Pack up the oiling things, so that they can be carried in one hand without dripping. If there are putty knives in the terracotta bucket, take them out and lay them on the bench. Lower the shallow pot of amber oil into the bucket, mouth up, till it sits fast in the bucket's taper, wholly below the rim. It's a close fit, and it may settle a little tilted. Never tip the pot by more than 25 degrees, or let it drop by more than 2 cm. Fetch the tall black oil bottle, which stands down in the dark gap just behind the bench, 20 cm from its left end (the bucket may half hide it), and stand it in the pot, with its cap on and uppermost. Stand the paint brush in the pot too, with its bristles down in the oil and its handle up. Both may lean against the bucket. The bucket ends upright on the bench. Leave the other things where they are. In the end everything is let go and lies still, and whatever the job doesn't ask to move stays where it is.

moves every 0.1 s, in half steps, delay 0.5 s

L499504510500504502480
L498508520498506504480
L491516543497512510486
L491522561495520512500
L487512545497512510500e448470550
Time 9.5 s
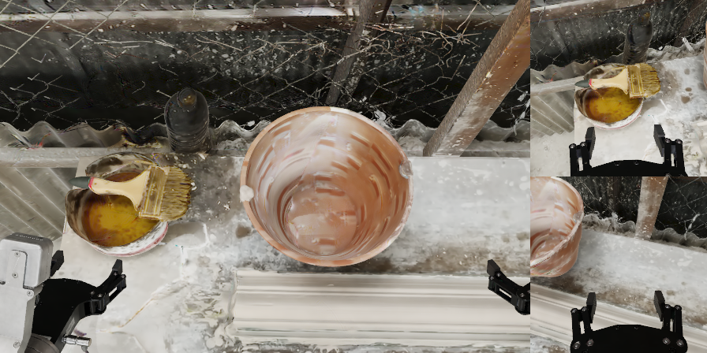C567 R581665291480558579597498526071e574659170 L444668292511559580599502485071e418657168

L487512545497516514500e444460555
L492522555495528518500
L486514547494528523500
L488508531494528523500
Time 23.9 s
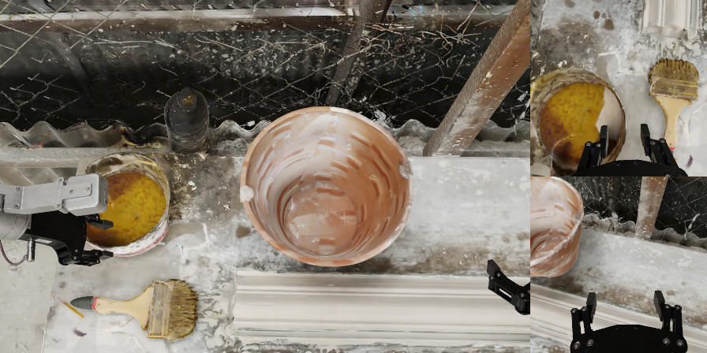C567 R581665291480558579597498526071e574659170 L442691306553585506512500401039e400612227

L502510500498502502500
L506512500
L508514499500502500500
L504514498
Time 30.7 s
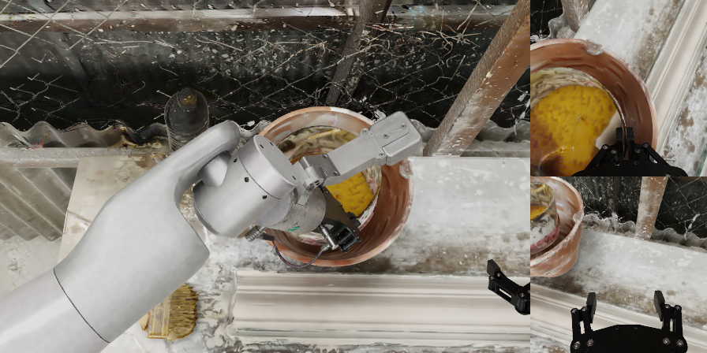C567 R581665291480558579597498526071e574659170 L530668305551585516547488413004e436610244

hold
hold
hold
hold
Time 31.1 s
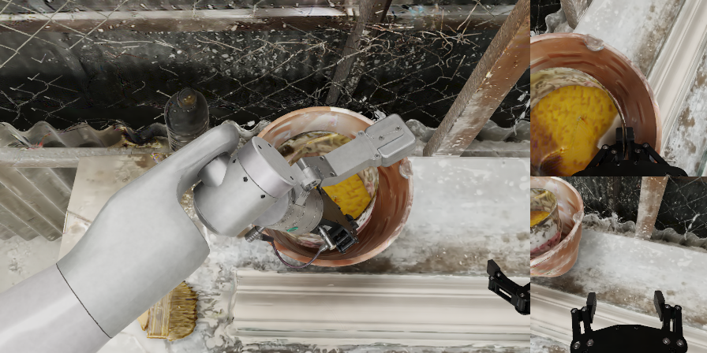C567 R581665291480558579597498526071e574659170 L529671305551585515548486413004e437608244

L500508502500502498497
L498518502500506496497
L496532502500508498497
L496536502500506498497
L498532500498506498497
L500522498
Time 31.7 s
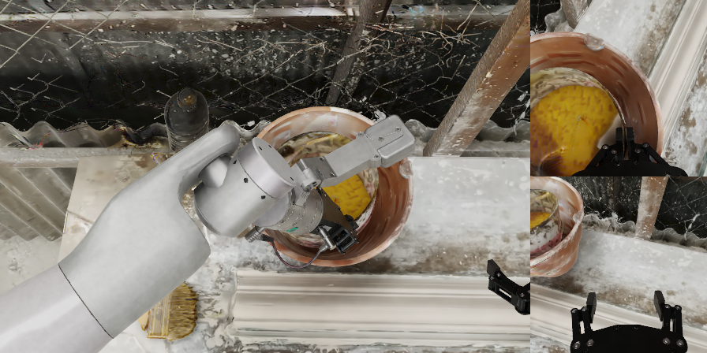C567 R581665291480558579597498526071e574659170 L530672305551585515547486413004e437608244

L500516500
L500518498
L498518498
L496520498
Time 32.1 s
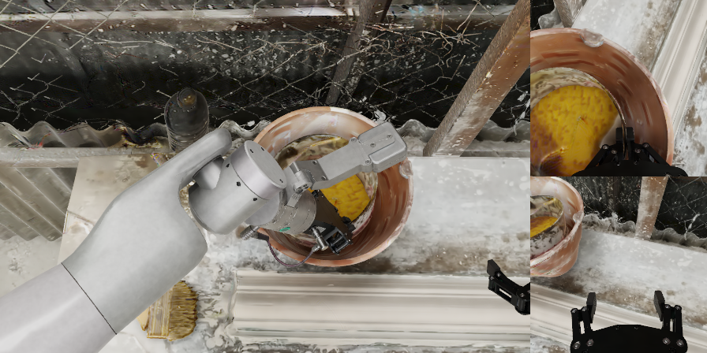C567 R581665291480558579597498526071e574659170 L529677306554583512542485411004e438609244

L496514500
L496514500
L494518500
L494514500
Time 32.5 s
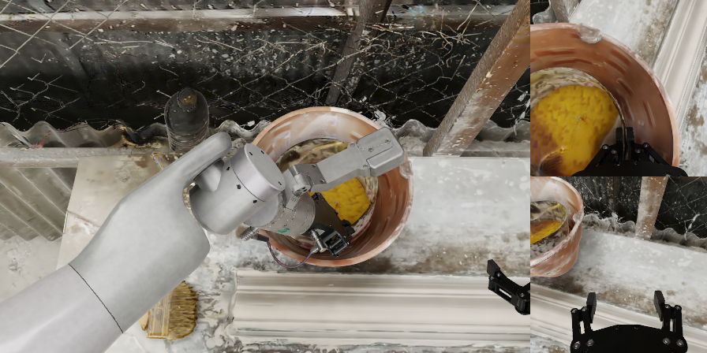C567 R581665291480558579597498526071e574659170 L530680306555583511541485410004e439610244

L492510501
L492508501
L492508501
L492508501
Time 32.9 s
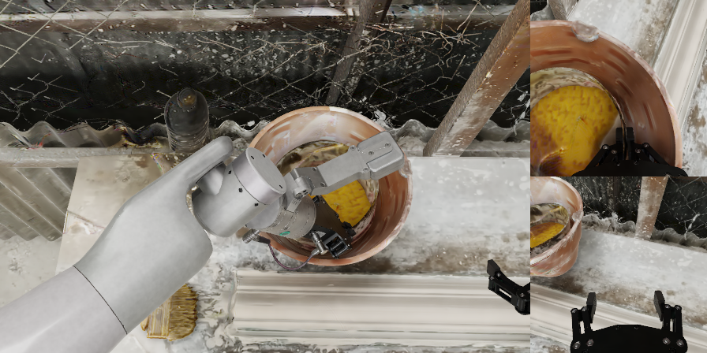C567 R581665291480558579597498526071e574659170 L530682306555583511541485410004e440610244

L492508501
L494508500
L494506500
L494506500
L494506500
L494506500
L494506500
L494506500
L494506500
L494506500
L494506500500500500514
L494506500500500500509
L496502502500500500506
L506494500
L504494500
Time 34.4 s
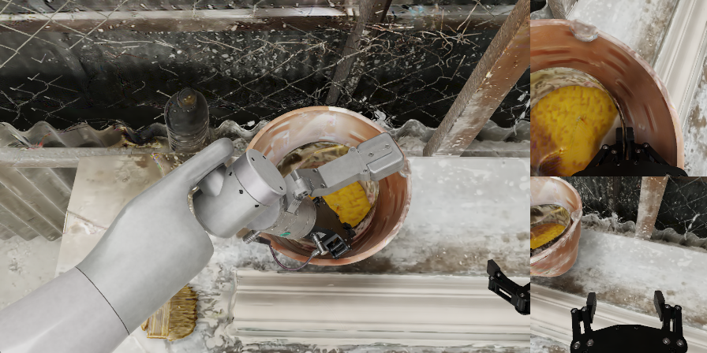C567 R581665291480558579597498526071e574659170 L530683306555583511541484410004e440611244

L504494500
L504496500
L504496500
L504486500
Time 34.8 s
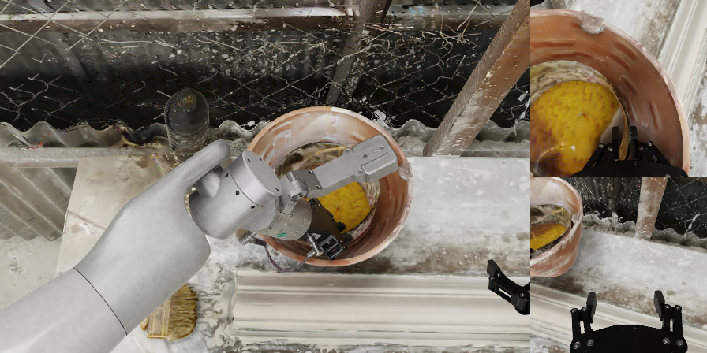C567 R581665291480558579597498526071e574659170 L529684306555583510541484410013e440611243

L502478500
L492462507502498498500
L483450513504496498500
L464444531506490496500
L451446540509486493500
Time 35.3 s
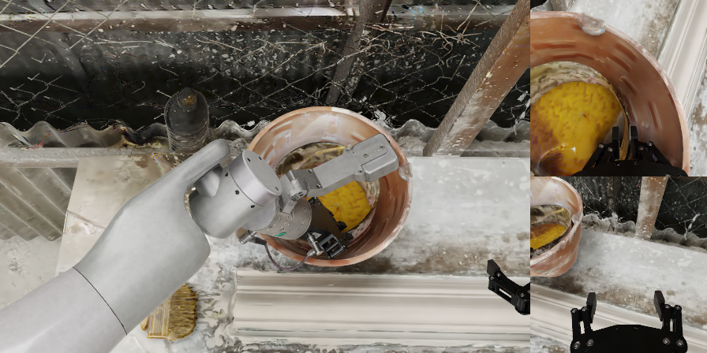C567 R581665291480558579597498526071e574659170 L529684306555583511541485410013e439611243

L443462543509484493500
L445474538509486493500
L447480538509486493500
L445484536509484493500
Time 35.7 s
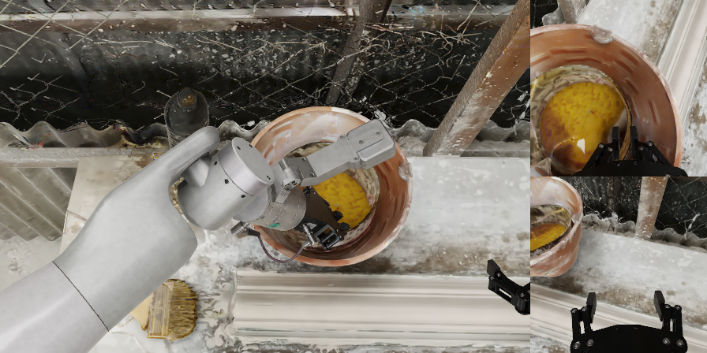C567 R581665291480558579597498526071e574659170 L526676309555582514543486411013e435608244

L445486536509484493500
L445490536509484493500
L445492538509484493500
L445496536509484491500
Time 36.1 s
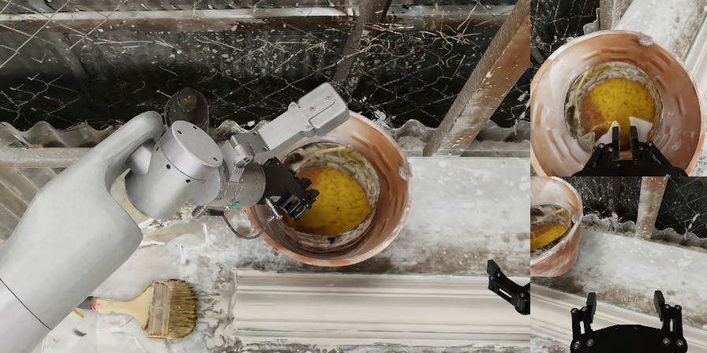C567 R581665291480558579597498526071e574659170 L514668318556578526552491415013e425608242

L443496537511482491500e472528478
L443500537511482493500e476530478
L447502536509482491500
L445502538509482491500
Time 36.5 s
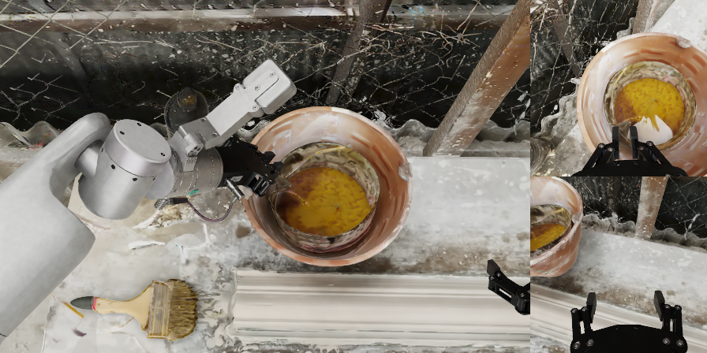C567 R581665291480558579597498526071e574659170 L502665327555573539562495422013e418609239

L441508543509482493500
L443512543509484493500
L451510536509486493500
L464508523506488496500
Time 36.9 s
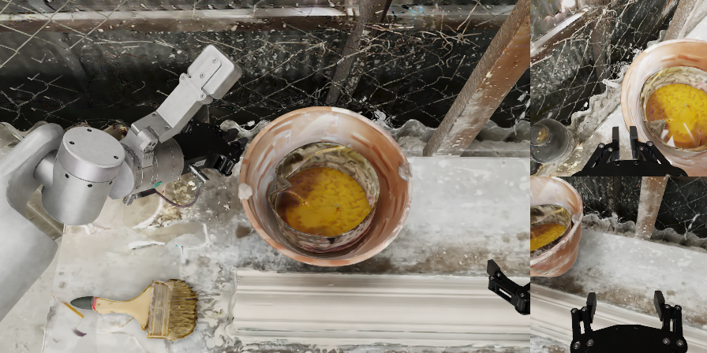C567 R581665291480558579597498526071e574659170 L490664335553566553571498430013e412614235

L471508518504490496500
L475508520504492496500
L475508518504494498500
L483506513502494498500
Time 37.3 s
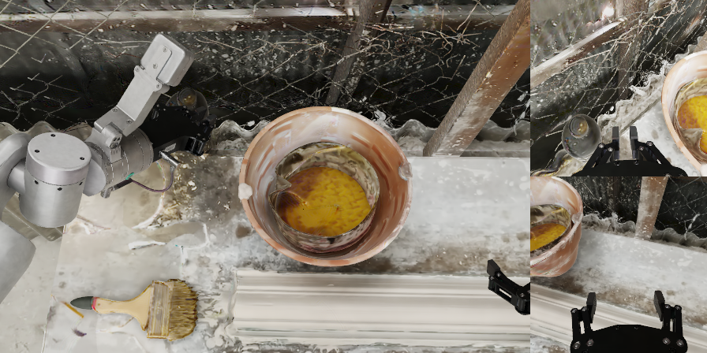C567 R581665291480558579597498526071e574659170 L479664344550559564579500439013e410616232

L487506511502496498500
L491504509502496498500
L494504504
L496504504
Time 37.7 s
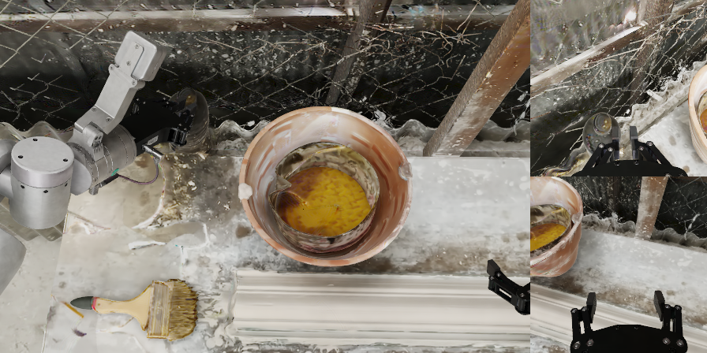C567 R581665291480558579597498526071e574659170 L473665349546555569583500444013e410618231

L492504507502498498500
L491502509502496498500
L492504507
L498504502
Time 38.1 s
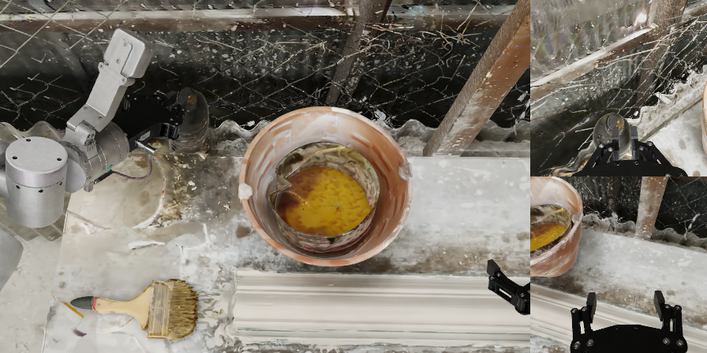C567 R581665291480558579597498526071e574659170 L469666351544553572585501447013e410618231

hold
hold
hold
hold
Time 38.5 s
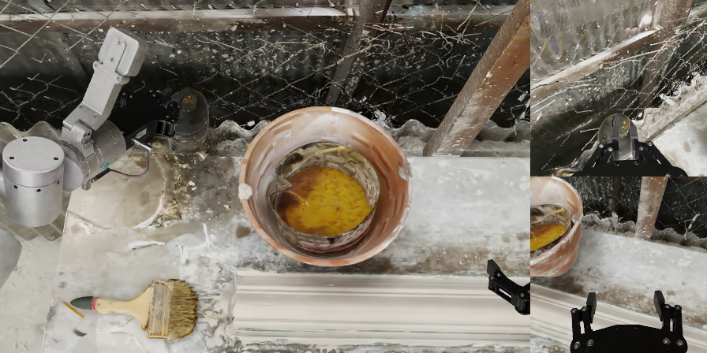C567 R581665291480558579597498526071e574659170 L468666353543552573586501449013e411618231

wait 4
L500500500502500498534
L500500500502500498534
L500502498500500500523
L500500500500500500507
hold
hold
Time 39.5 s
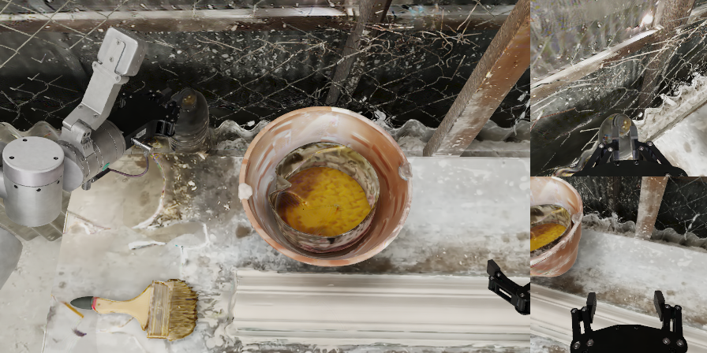C567 R581665291480558579597498526071e574659170 L468666353544552573586500449018e411619231

hold
L503508508
L507516513
L513526517
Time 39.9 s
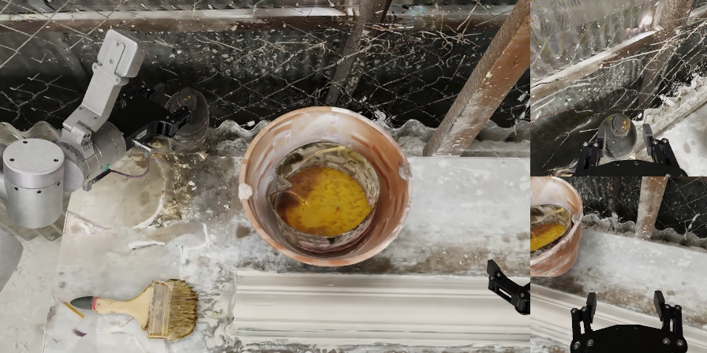C567 R581665291480558579597498526071e574659170 L468667353544552573586500449045e411619232

L514526519
L511524517
L507518515
L507516511
L505510508
L504508506
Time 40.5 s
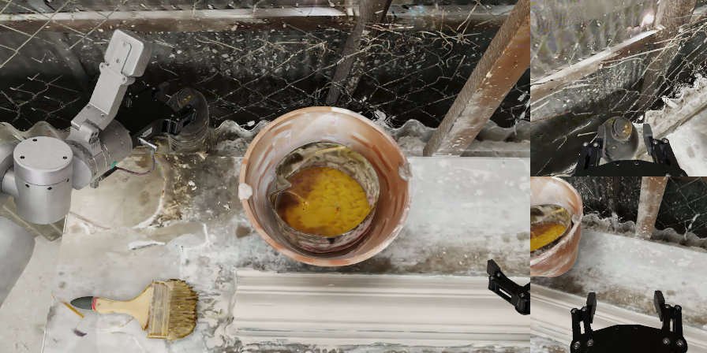C567 R581665291480558579597498526071e574659170 L469670356544551574586500449045e415620233

L505508508
L505510508
L505510508
L504508506
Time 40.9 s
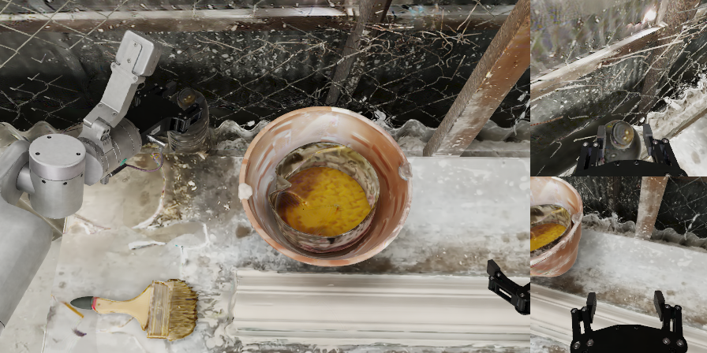C567 R581665291480558579597498526071e574659170 L471674358544551573586499449045e421620236

L502504504
hold
hold
hold
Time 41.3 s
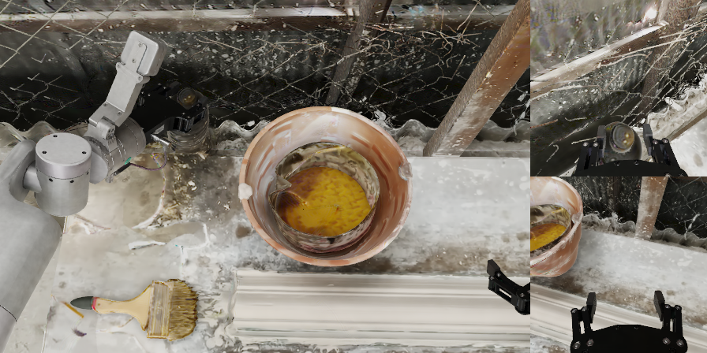C567 R581665291480558579597498526071e574659170 L472676359544551573586499449045e424620237

hold
L502498500500500502460
L500500500500500500460
L502500500500500500467
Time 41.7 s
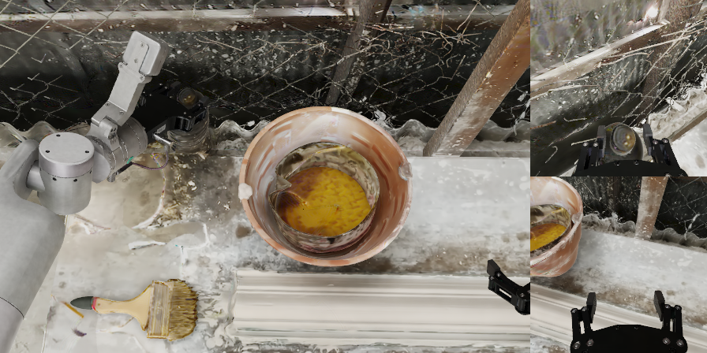C567 R581665291480558579597498526071e574659170 L472677360544552574586499449045e426620237

L500500500500500500471
L500500500500500500471
L500500500500500500471
hold
